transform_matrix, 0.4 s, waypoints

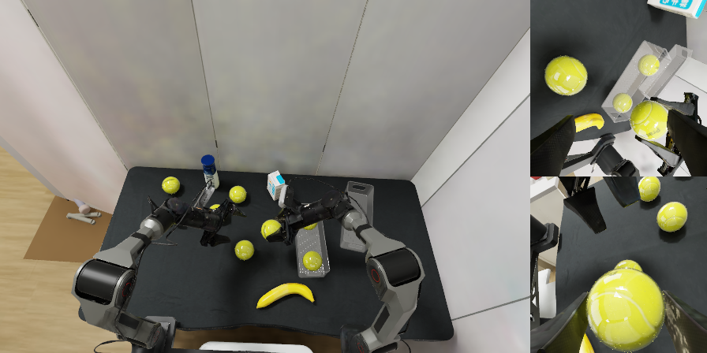R 300 -28 170, -10 76 -64, 94 -14 -32, 64. L 303 91 175, 15 -71 -69, 60 -49 63, 92. Camera -91 0 1060, 55 0 -83, 4 -100 2
right matrix: 0.337 0.936 -0.103 0.300 0.632 -0.143 0.761 -0.028 0.698 -0.322 -0.640 0.170; gripper: 0.064
left matrix: 0.782 0.604 0.150 0.303 0.511 -0.485 -0.710 0.091 -0.356 0.632 -0.688 0.175; gripper: 0.092

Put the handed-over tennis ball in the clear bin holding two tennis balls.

right matrix: 0.038 0.997 -0.066 0.326 0.912 -0.008 0.409 -0.150 0.407 -0.076 -0.910 0.148; gripper: 0.049
left matrix: 0.699 0.708 -0.104 0.282 0.610 -0.666 -0.430 0.080 -0.373 0.237 -0.897 0.108
